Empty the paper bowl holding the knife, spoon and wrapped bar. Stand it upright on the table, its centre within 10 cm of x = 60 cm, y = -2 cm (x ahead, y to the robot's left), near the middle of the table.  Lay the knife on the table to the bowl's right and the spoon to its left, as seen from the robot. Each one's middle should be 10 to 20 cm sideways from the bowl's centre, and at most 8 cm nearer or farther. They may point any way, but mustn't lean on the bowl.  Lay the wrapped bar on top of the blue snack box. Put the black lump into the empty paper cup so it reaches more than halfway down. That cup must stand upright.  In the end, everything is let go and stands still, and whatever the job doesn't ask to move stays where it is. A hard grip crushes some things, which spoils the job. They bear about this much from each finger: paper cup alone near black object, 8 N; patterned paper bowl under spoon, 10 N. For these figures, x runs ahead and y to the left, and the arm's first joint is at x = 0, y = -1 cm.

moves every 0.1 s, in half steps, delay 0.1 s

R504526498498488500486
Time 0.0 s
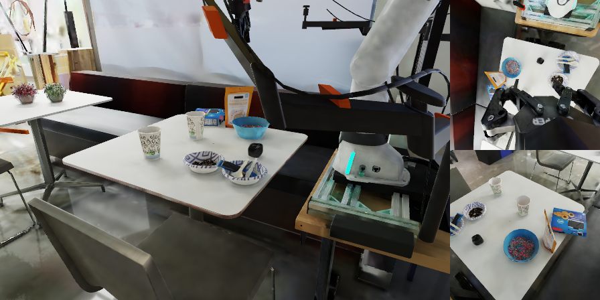C522 R518514524518597519474523406089e616439463

R508550495494478502486
R513576493492466501488
R517590489490460503500
R517576489492464505500
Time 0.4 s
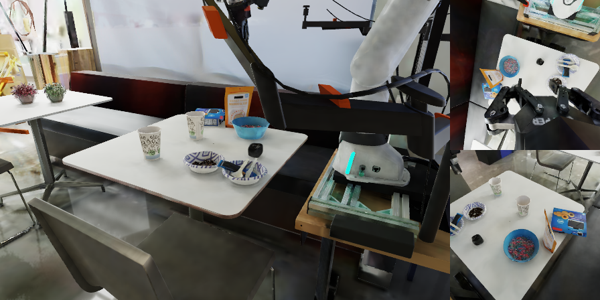C522 R518521524517597518484521404074e616439464

R519574487492462505500
R519576485490460505500
R517564485492464505500
R519572485489462507500
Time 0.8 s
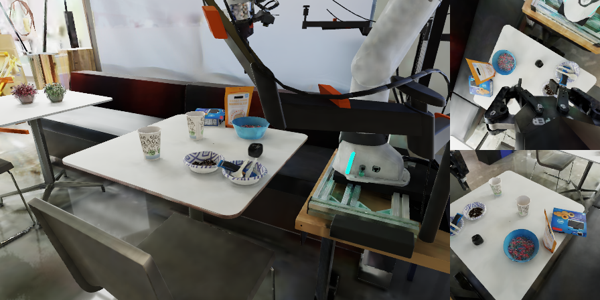C522 R520534523514598517502516401074e618439464

R517576485489460507500
R515566485491464507500
R517570485490464505500
R515576485490460505500
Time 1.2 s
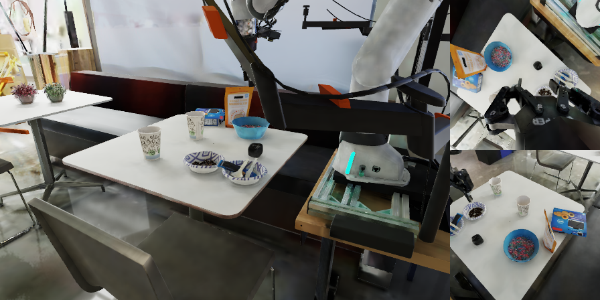C522 R522546521510598514520512403074e619439466

R513566487490464505500
R513574487490464505500
R511580487490460505500
R507572489490466505500
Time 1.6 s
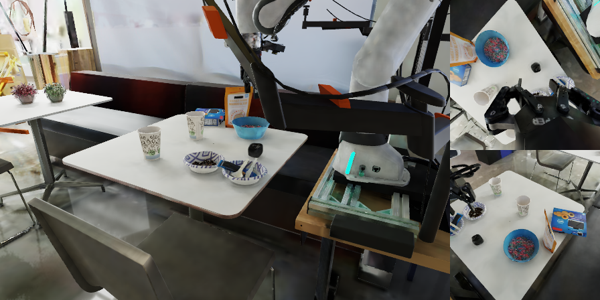C522 R525557520506599511537508408074e619439467

R507578489490464503500
R507582489490460503500
R505574490490464503500
R507574490490466503500
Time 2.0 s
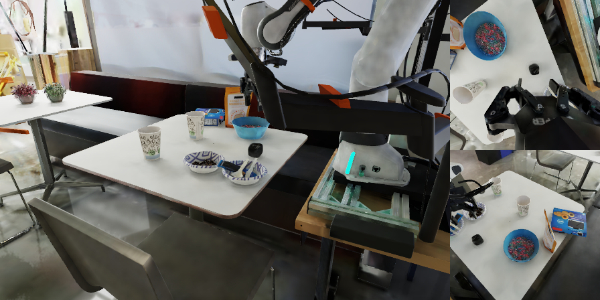C522 R527568518504600508554505416074e616439471

R505568492490468503500
R503564492492470503500
R501554492492476503500
R500546494494480504500
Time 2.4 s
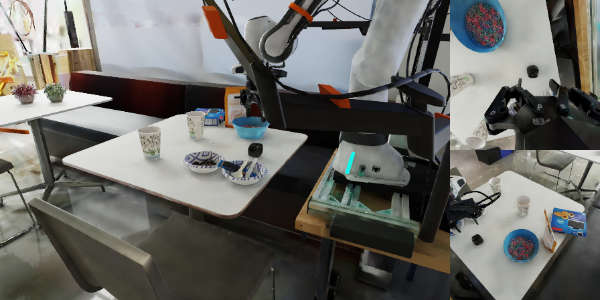C522 R529578517502600504566502425074e610438474

R498538496494482504500
R498530496494486504500
R496526496496488504500
R496522498496490504500
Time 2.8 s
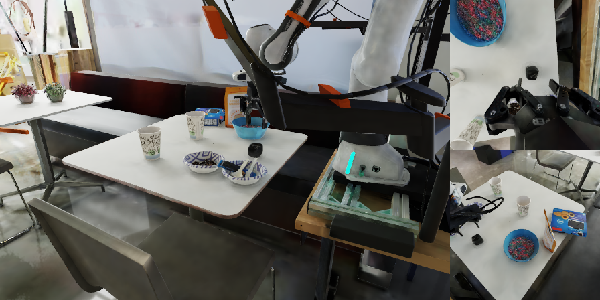C522 R530584516502600502573500431074e605439477

R496522498496490504500
R498522498496490504500
R498518498496492504500
R498512498498494504500
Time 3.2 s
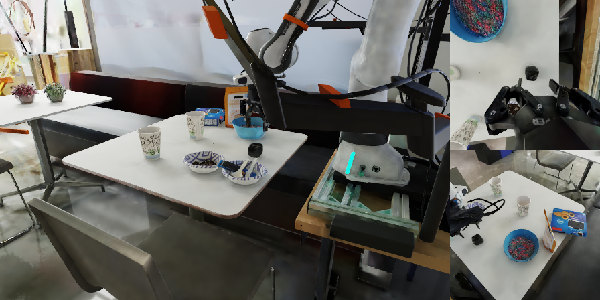C522 R530587516501600501576500435074e603439478

R496506500
R494504500
R494502500
R496502500
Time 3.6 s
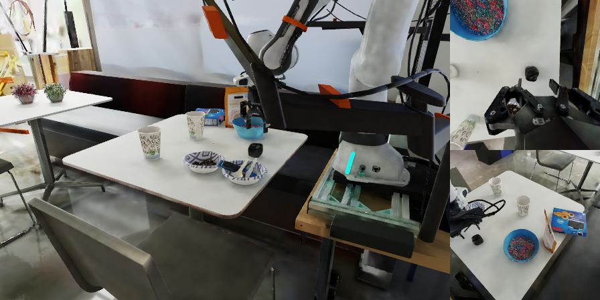C522 R530588516501600501577500436074e601439478

hold
hold
hold
hold
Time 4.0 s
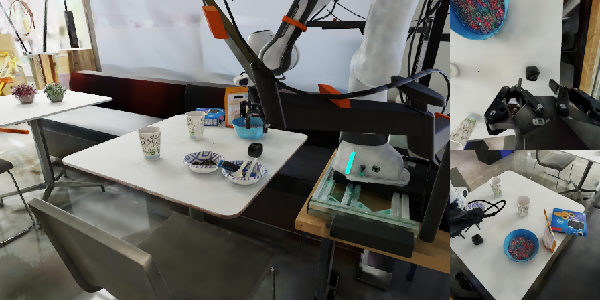C522 R530588516500600500577500436074e601439478

hold
R496524500500496500500
R494544500500494500500
R494546500500494498500
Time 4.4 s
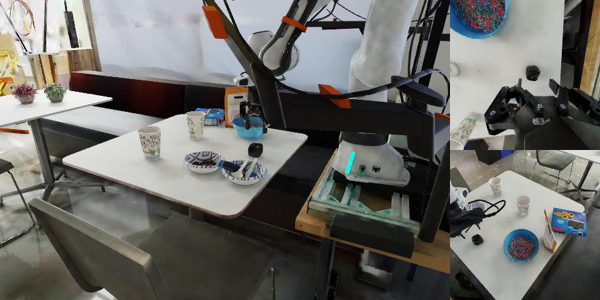C522 R529589516499600500578501437074e600439479

R496550502
R496546504
R493532508
R493528508
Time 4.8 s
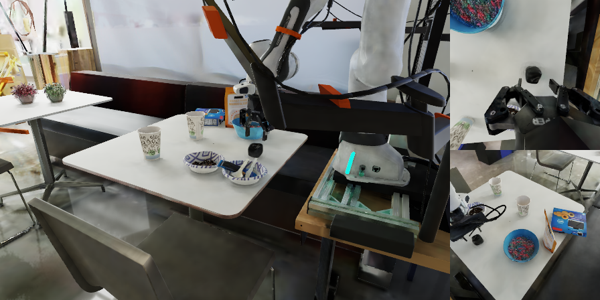C522 R529596515499600500579500438074e592440481

R491524507
R492522505
R492520505
R492520503
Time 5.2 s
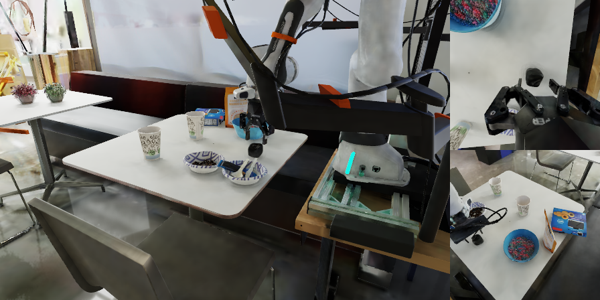C522 R530600515500600500579500438074e587442481

R494520502
R494520500
R492516497
R490510497
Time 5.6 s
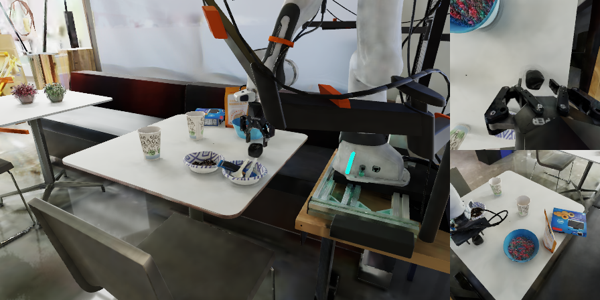C522 R530602516500600500579500438074e584443482

R488504497
R488500497
R488500497
R492500497
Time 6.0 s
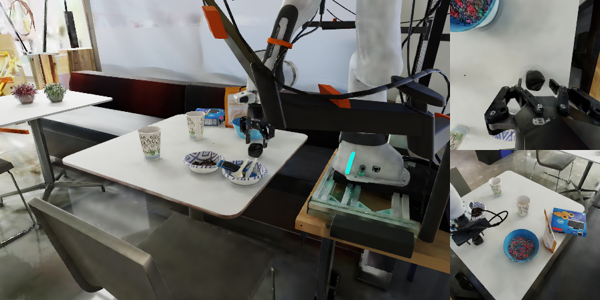C522 R530603516500600500579500439074e582443482

R496500498
hold
hold
hold
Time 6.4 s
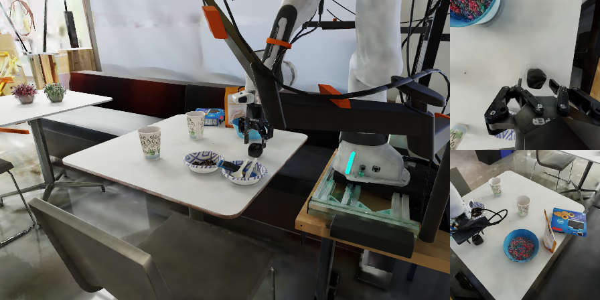C522 R529603515500600500579501439074e582443482

hold
hold
hold
hold
